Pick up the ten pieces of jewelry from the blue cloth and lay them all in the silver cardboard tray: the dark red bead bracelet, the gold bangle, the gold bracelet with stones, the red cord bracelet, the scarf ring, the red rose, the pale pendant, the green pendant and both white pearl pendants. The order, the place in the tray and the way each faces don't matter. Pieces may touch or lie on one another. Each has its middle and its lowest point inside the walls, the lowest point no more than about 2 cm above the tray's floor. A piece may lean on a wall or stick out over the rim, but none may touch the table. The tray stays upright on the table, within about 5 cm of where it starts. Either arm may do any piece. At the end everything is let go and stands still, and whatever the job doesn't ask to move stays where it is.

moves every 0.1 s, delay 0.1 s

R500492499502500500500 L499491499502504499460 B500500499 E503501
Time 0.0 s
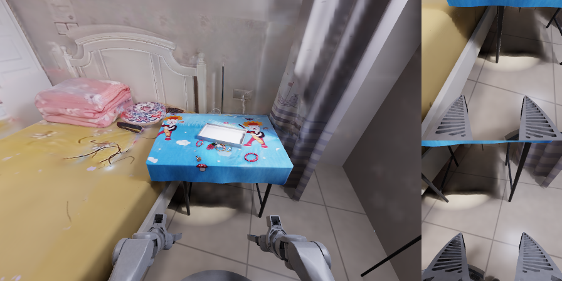C536 R560714353500586551600501498119e552608233 L449712356496586550600503504118e438608233 E500536

R500484498504501500500 L499483498504507498460
R501478496505501499500 L497476495507511499460
R501475495505502499500 L498473494509513499482
R501472494506502499500 L497470492509515499491
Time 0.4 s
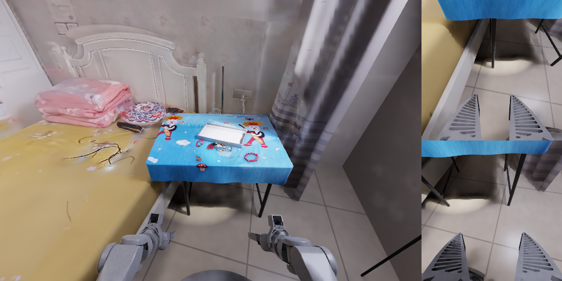C536 R561705352501582557600501496119e552607227 L450702355505581558599501490057e430605227 E500536

R500470494507501499500 L496468492508516499500
R500468493508501499500 L494464492506517500500
R500466492508502499500 L495462492504518500500
R500464492508502498500 L495460492500519501500
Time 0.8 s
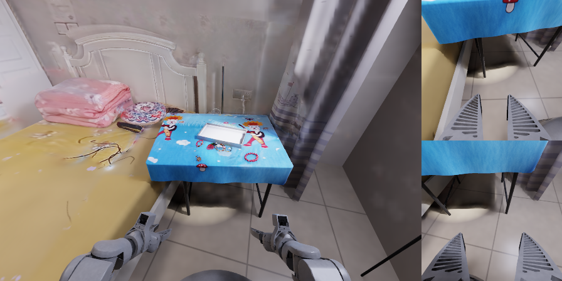C536 R561692351504576565600501494119e550603216 L449688352521575562595501467056e415597221 E500536

R500463492508502498500 L495460492497520503500
R500462492508502499500 L494459493493520506500
R500462492509502499500 L494457494490520508500
R501462492509502499500 L492455497488520511500
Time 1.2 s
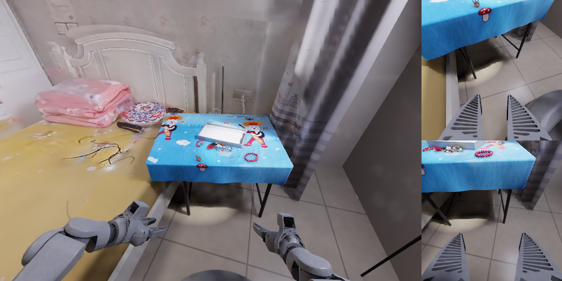C536 R561676349507567574600500491119e549598205 L449673347532582547582501442056e398585231 E500536

R501462492508502499500 L492455497488520513500
R501463493508502499500 L489454500488519516500
R501464493508502499500 L487454502489518518500
R501466493508502498500 L484452509492517518500
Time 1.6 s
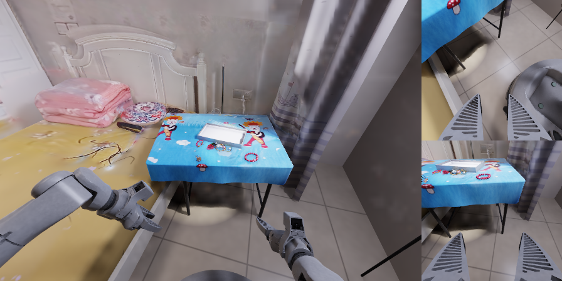C536 R562661347509558581599500489119e548592196 L449660340525595519561499421056e386566256 E500536

R501468493507502498500e505484479 L484450514494516517500
R500471494506501499500e506486481 L485450516496514516500e501422559
R499472495506501500500 L486449517498515514500e506414555
R498484496504501500500 L487458516500509512500e509412546
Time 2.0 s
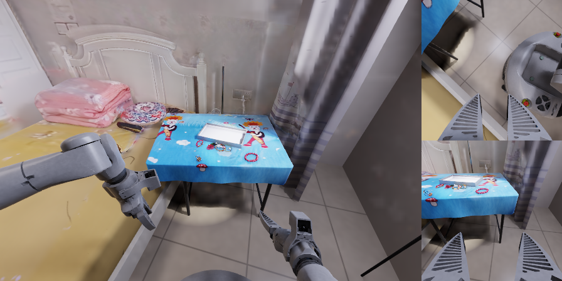C536 R563649345512550586599499486119e549586189 L448651338512599504544498410056e385545279 E500536

R499487496503501500500 L487456515500508512500e514413542
R500483497504500499500 L485453514500510513500e518418537
R500487498 L486459516502507510500e515437525
R499496499 L489467517503504507500e510456514
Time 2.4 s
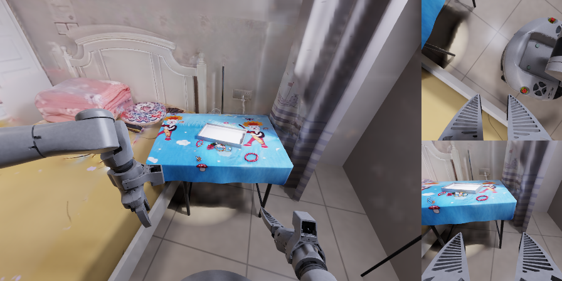C536 R563644344513546588599500486119e549583186 L445644336502600498535498407056e388528289 E500536

L496476520505502503500e505477504
L500491508
hold
hold
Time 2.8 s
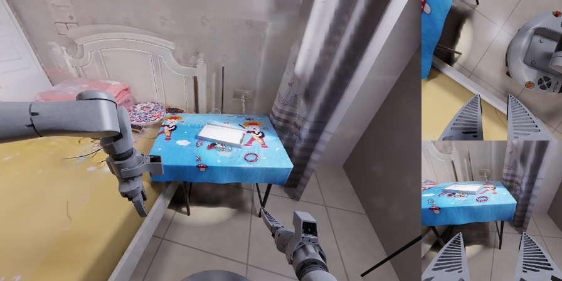C536 R563643344513546588599500486119e549583186 L444638341499600503534503406056e390520292 E500536

L501501498
L501501498
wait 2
B505501497
B510501493
B515502491
B519502489
B521503488
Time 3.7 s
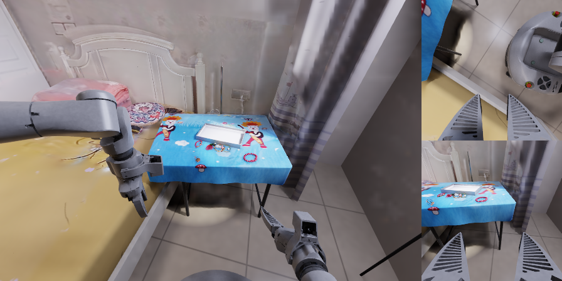C536 R563639336515545588599499484119e547578178 L445634335499600503532503405056e390515287 E500536

B522504488
B522504488
B522504488
B522504488
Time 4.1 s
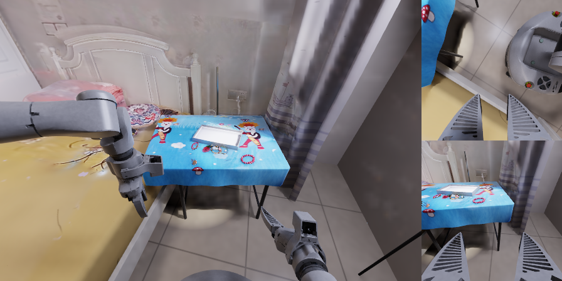C536 R564642340514545588599499485119e549581181 L445637338499600503533503406056e391518289 E500536

B522504488
B522504488
B521504488
B521504487
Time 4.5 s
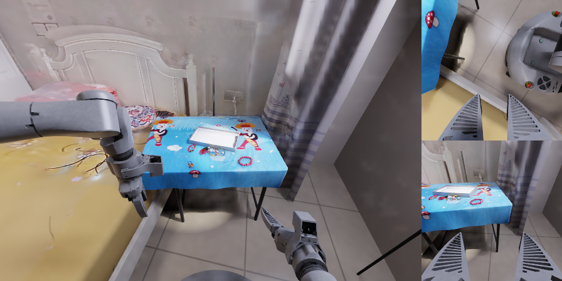C536 R564642340514545588599499484119e549582182 L446638339499600503532503405056e391519290 E500536

B521504487
B522504487
B522505488
B522505488
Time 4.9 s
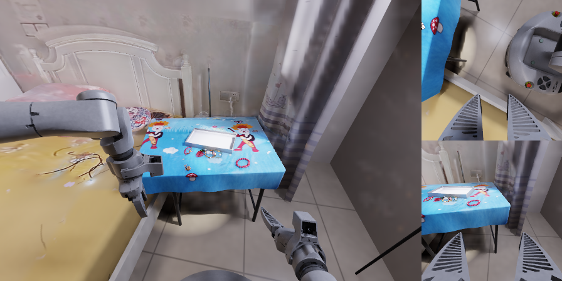C536 R565642342515545588599499484119e549582184 L446637341499600503532503405056e391518293 E500536

B522505488
B522505488
B522504488
B522504488
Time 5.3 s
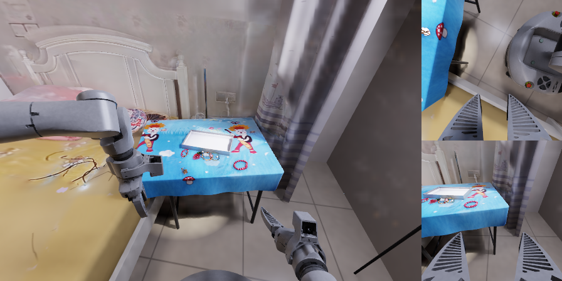C536 R562642339514545588599499485119e547582180 L444637337499600503533503406056e389519289 E500536

B522504488
B521504488
B521504488
B521504488
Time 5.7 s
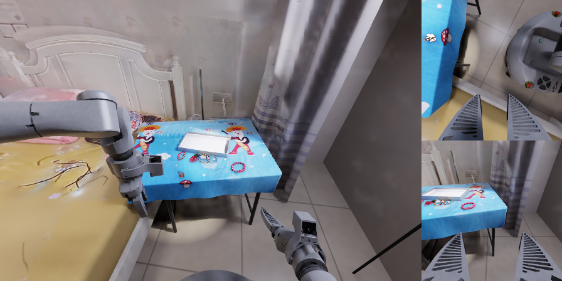C536 R566644340515545588599499484119e549583181 L447639339499600503532503405056e392520291 E500536

B521504487
B522504488
B522504488
B522504488
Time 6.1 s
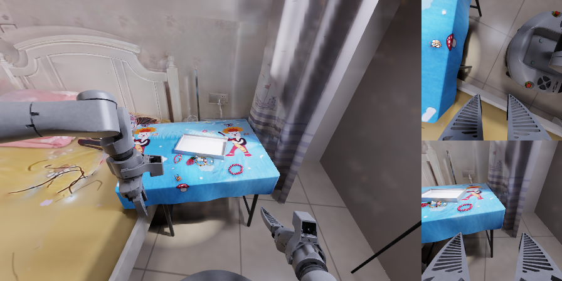C536 R564643338514545588599499484119e549582180 L445638337499600503533503406056e391519289 E500536

B522504488
B522504488
B522504488
B522504488
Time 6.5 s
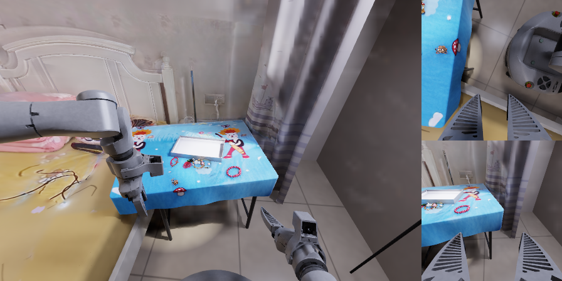C536 R564642338515545588599499483119e547581180 L446637338499600503532503405056e391518291 E500536

B522503487
B521503488
B521503488
B521503488
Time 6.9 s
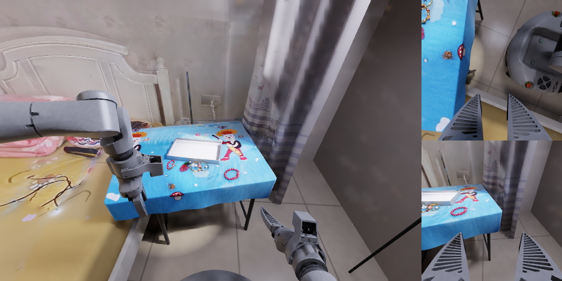C535 R566641341514545588599499485119e552580183 L448636339499600503533503406056e393517290 E500536

B522502488
B522502487
B522502487
B522501488
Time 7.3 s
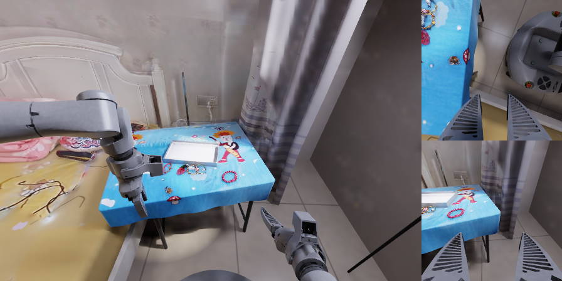C536 R563644340514545588599499484119e547583182 L444639339499600503532503405056e390520291 E500536

B522501488
B522501488
B522501488
B522501488
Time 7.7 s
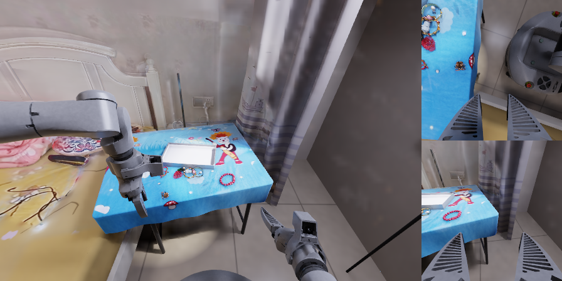C535 R564642341515545588599499484119e547581183 L445637340499600503532503405056e390518292 E500536

B523502488
B523502488
B523502488
B523501488
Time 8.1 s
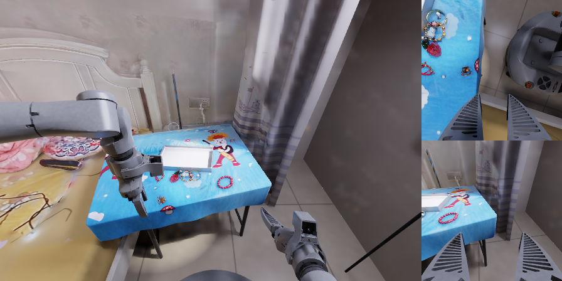C536 R565643340515545588599499483119e548583182 L447638340499600503532503405056e392519292 E500536

B522501488
B522501487
B522501488
B522501487
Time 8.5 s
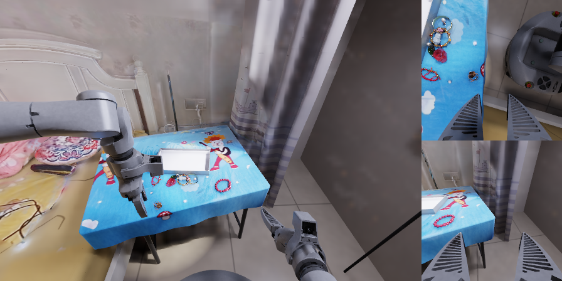C535 R565642341516545588599499483119e547581183 L447637342499600503531503405056e391518294 E500536

B522501488
B522501487
B522502487
B522502487
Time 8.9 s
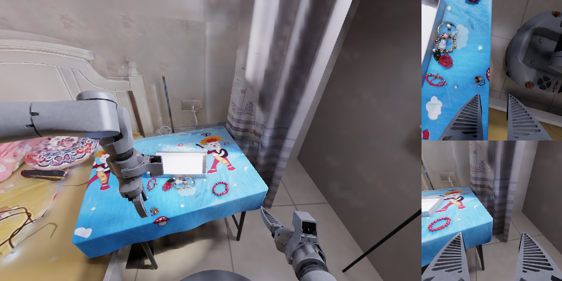C536 R566643339514545588599499485119e551582181 L448638337499600503533503406056e393519288 E500536

B522502488
B523502488
B523501488
B523501488
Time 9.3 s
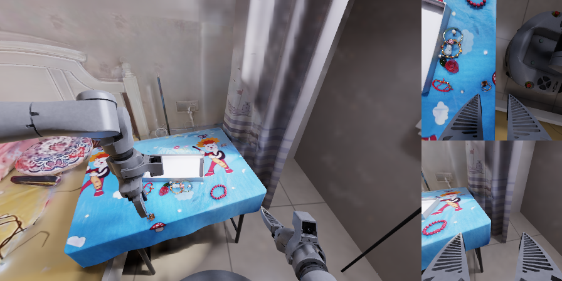C536 R565642338515545588599499483119e548581180 L446637338499600503532503405056e391518290 E500536

B523501488
B522501488
B522501488
B522502488
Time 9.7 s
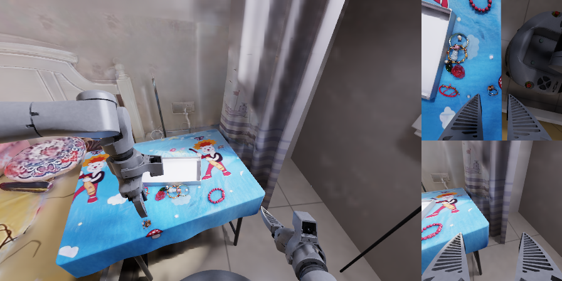C536 R563645341515545588599499484119e546584183 L445640340499600503532503405056e389521292 E500536

B522502488
B522502488
B522502487
B522501488
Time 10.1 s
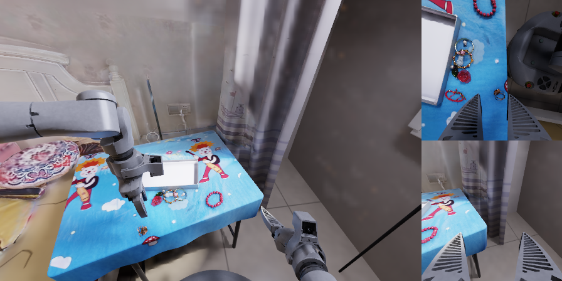C536 R564644336515545588599499484119e548583178 L445639335499600503532503405056e391520287 E500536

B523501487
B518501491
B513500495
B508500497
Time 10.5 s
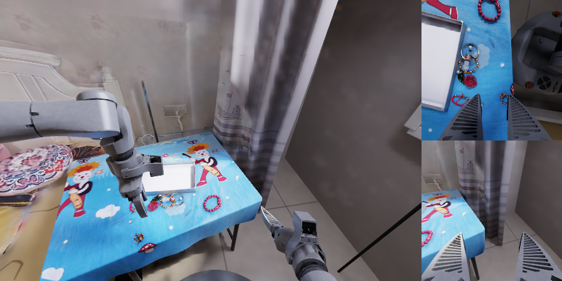C535 R564641341514545588599499485119e550581182 L446636339499600503533503406056e391517290 E500536

hold
hold
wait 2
L494505491
L489511481
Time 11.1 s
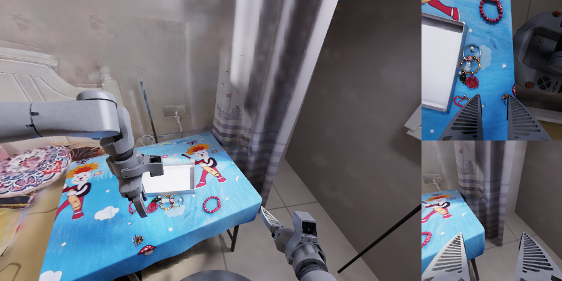C536 R564642339515545588599499484119e548581180 L445638335499600503532503405056e389519286 E500536

L481519468
L475524460
L478521466
L484514476
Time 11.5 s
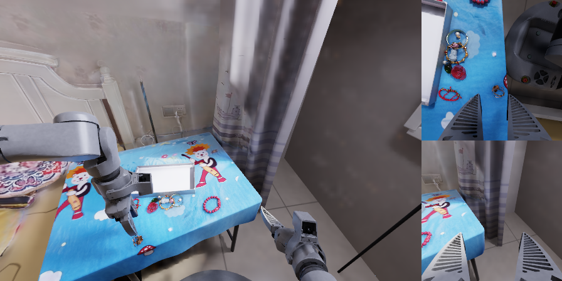C536 R564642339515545588599499484119e548581180 L438645323499600502532502405056e385521279 E500536

L491507490
L496502497
L498500502
L499500502
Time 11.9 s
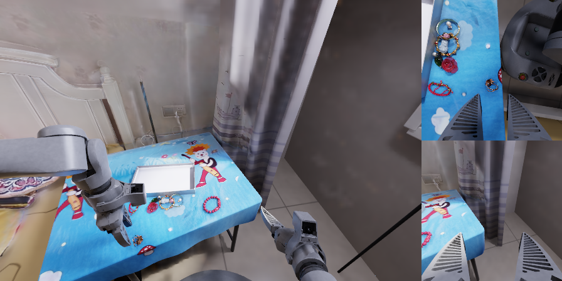C536 R564642339515545588599499484119e548581180 L436647320499600502532502405056e382522274 E500536

L499500502
L499500502
hold
hold
hold
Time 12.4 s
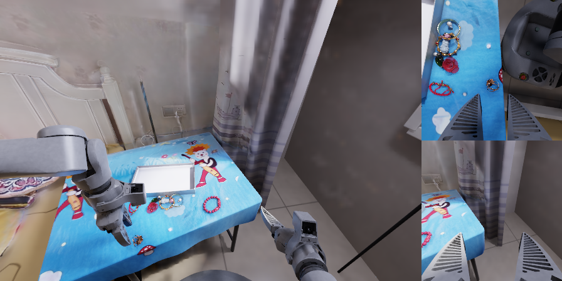C536 R564642339515545588599499484119e548581180 L436647320499600503532503405056e383522275 E500536

hold
L505503503
L510505506
L509506503
L504507500
L501506498
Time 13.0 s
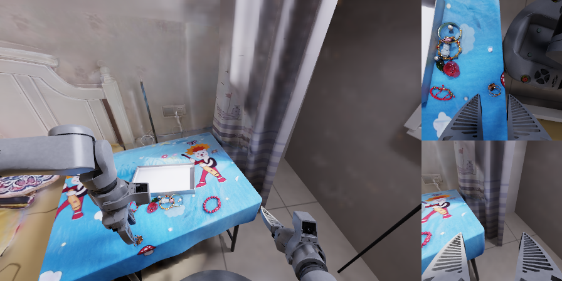C536 R564642339515545588599499484119e548581180 L438650322499600503532503405056e384523277 E500536

L501506498
L502506498
L502505498e502496505
L502505498e503494506
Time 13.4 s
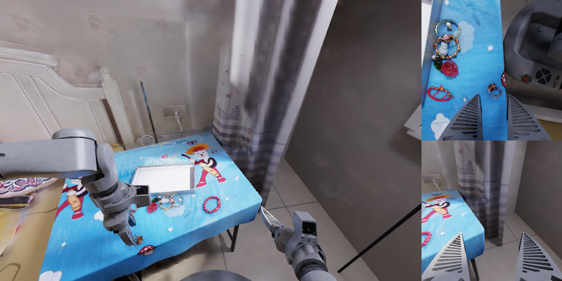C536 R564642339515545588599499484119e548581180 L438653320499600502532502405056e384523278 E500536

L502500506
L502500504
L502503499
L502503498
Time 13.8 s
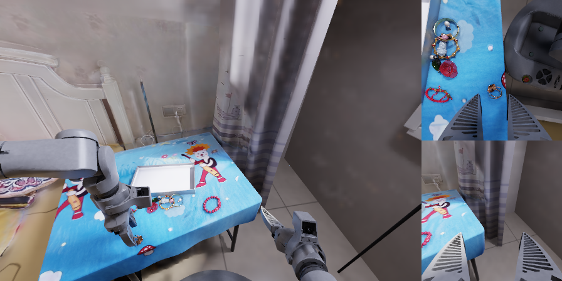C536 R564642339515545588599499484119e548581180 L438653322499600504532504405056e385523280 E500536

L502503497
L502511497
L502518497e505501510
L502522496e506502512
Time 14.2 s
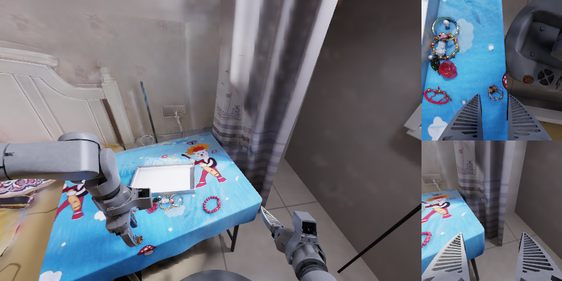C536 R564642339515545588599499484119e548581180 L438659320499600502532502405056e385524281 E500536

L502517506
L502514502
L502511496
L502507496
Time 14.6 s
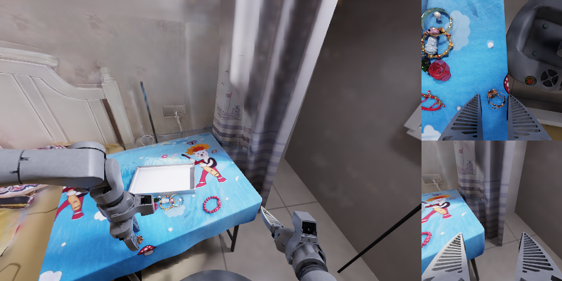C536 R564642339515545588599499484119e548581180 L438664323499600504532504405056e387525284 E500536

L502505496
L502502497e502496504
L501501497e502495504
L502497504
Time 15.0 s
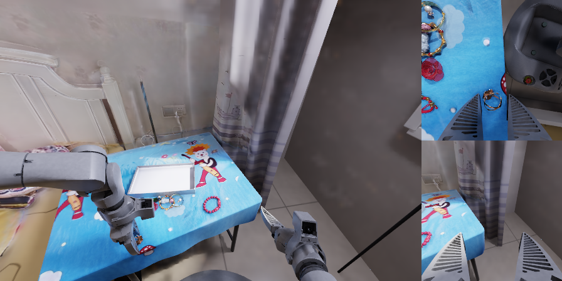C536 R564642339515545588599499484119e548581180 L438665321499600502532503405056e387525285 E500536

L502498502
hold
hold
hold
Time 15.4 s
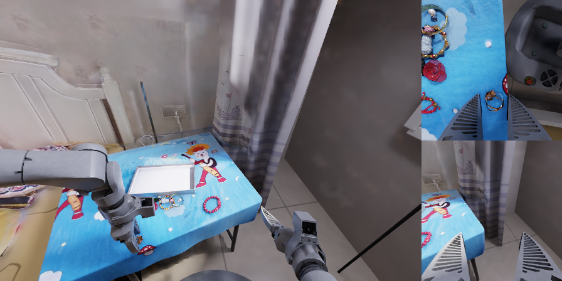C536 R564642339515545588599499484119e548581180 L438665322499600503532503405056e388524285 E500536

hold
hold
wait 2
L500500500500499500460
L500500500500499500460
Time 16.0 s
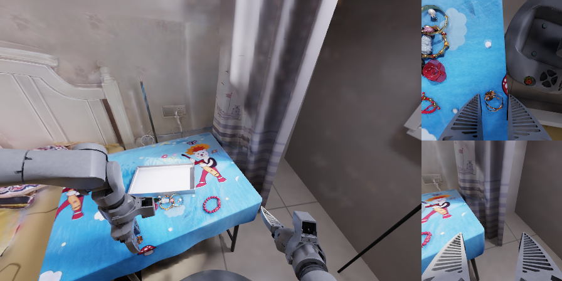C536 R564642339515545588599499484119e548581180 L439665321499600502532503405039e388524285 E500536

L499500501500500500461
L500500501500500500463
L499500502500500500463
L500500501500500500463
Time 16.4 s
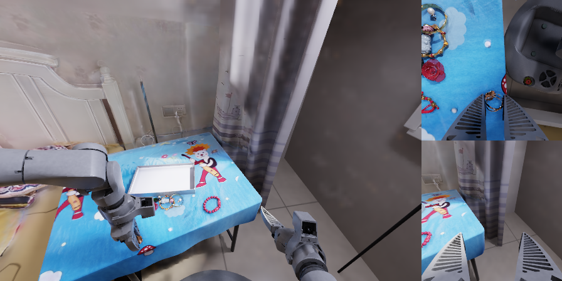C536 R564642339515545588599499484119e548581180 L438665321499600502533502405038e388524285 E500536

L500490502
L500479502
L506467514
L512460527
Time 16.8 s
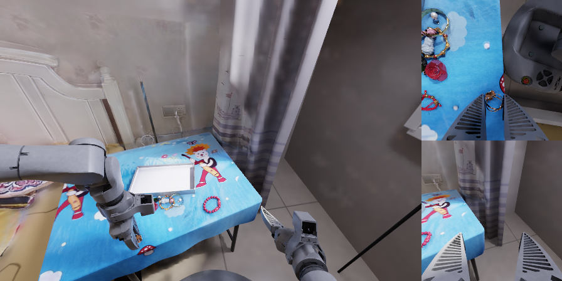C536 R564642339515545588599499484119e548581180 L439658323499600501533502406038e389521287 E500536

L523473543
L529489554502500500490
L534499557502501500490
L536502555502501499490e542495542
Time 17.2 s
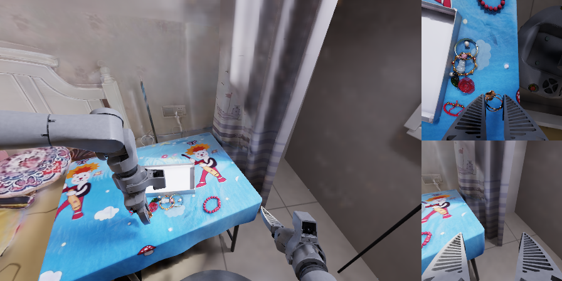C536 R564642339515545588599499484119e548581180 L449651343499600504533504406038e398517298 E500536

L537502555502501499490e544496538
L536498561504501500490
L537499559504501499490
L537501558503500499490
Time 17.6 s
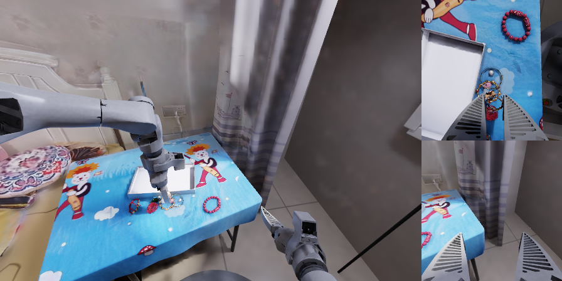C536 R564642339515545588599499484119e548581180 L464651368500600508533507406038e419518312 E500536

L536503558503500500490
L537505558503501500490
L529521541
L519538524
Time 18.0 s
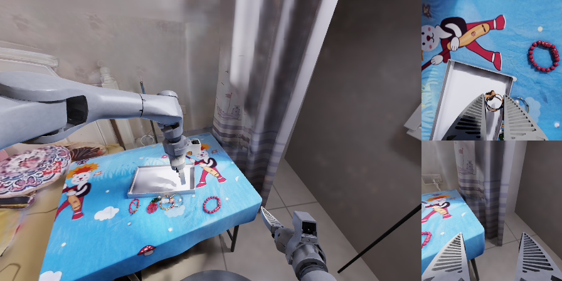C536 R564642339515545588599499484119e548581180 L475653387501599512534511406038e434522319 E500536

L508534507
L504521499
L501509499
L499503500
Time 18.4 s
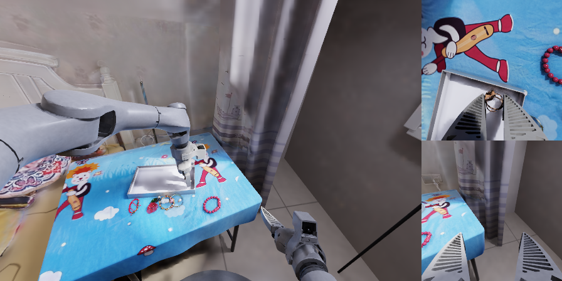C536 R564642339515545588599499484119e548581180 L477663388501599511533510406038e443528321 E500536

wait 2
L498501501
L499501501
L499501501
hold
